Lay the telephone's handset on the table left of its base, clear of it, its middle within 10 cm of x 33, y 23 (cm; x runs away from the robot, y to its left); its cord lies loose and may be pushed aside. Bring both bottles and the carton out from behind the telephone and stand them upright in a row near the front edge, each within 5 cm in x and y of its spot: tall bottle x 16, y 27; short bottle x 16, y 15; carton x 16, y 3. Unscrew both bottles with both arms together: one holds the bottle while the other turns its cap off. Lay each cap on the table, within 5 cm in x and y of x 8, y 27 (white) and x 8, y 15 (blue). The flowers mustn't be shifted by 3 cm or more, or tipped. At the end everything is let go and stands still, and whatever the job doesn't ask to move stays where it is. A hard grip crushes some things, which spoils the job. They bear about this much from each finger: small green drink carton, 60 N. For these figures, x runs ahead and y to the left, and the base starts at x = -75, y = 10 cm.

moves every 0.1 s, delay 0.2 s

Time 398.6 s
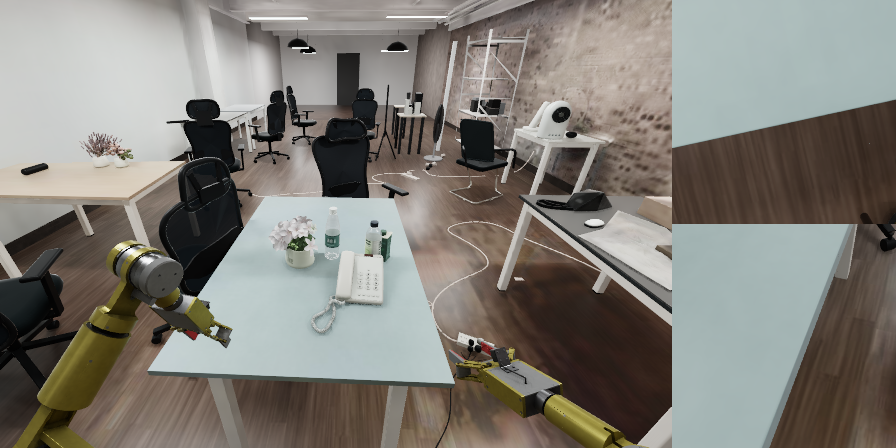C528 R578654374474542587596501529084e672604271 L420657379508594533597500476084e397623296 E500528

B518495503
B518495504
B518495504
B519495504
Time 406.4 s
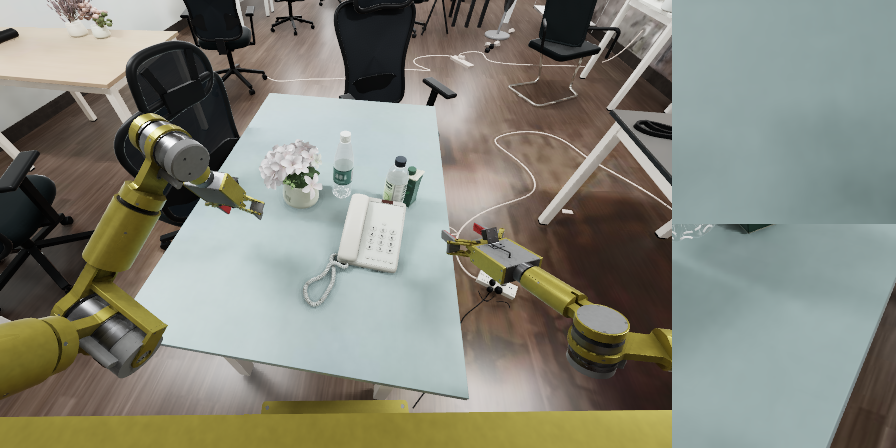C549 R580646373475542587596501527084e673595269 L446645385513592538597496476084e404610301 E500550

L595489490505501494500e528479511
L588490485505501494500e527479509
L577492483504502495500e525480507
L562495482503501496500e521483505
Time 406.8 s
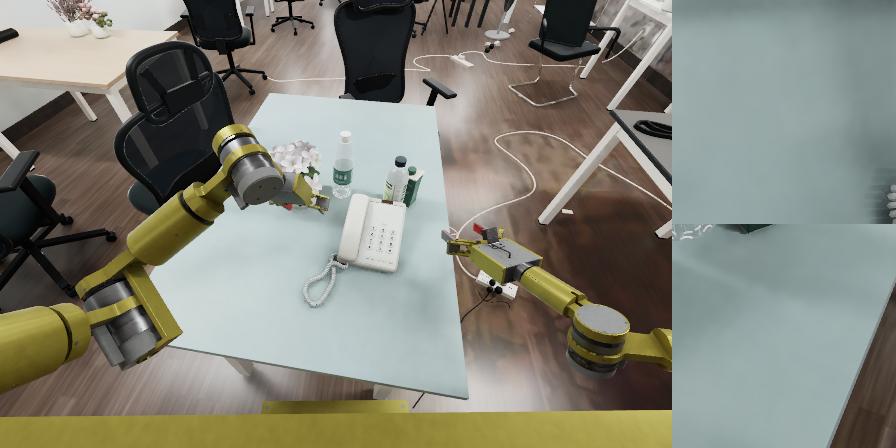C549 R580646373475542587596501527084e673595269 L488640384522586545596488475084e415603307 E500550

L545497485503501497500e515487503
L525499491e508493502
L509499497e503497501
L502499499
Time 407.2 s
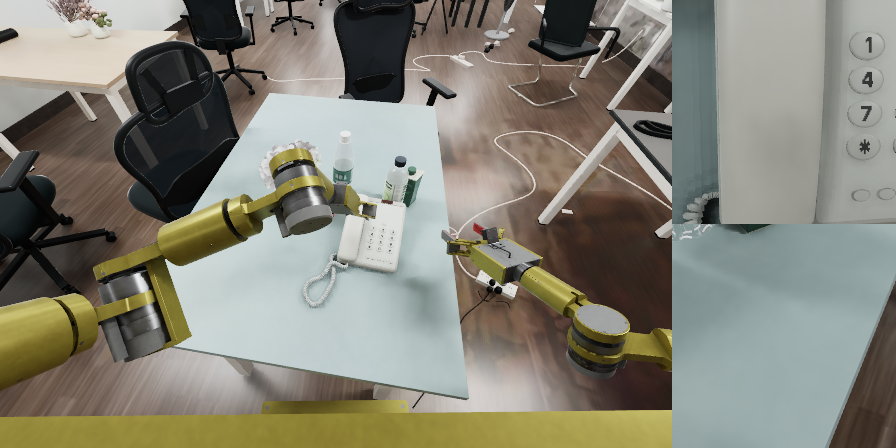C549 R580646373475542587596501527084e673595269 L512639377528583549595483473084e423596309 E500550

hold
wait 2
L500504503500500499491
L500509505500500499491
L499511505500500500493
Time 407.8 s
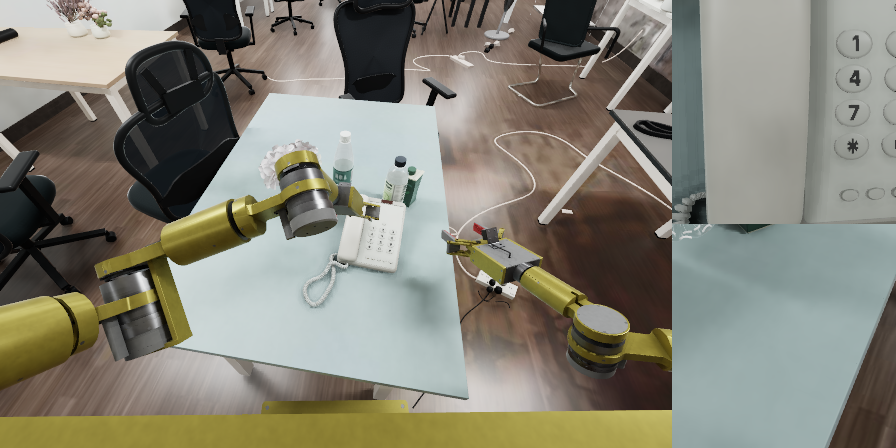C549 R580646373475542587596501527084e673595269 L514638377529582549595483473084e424596309 E500550

L499511505e504510493
L500511506e506510492
L502511504
L501511505
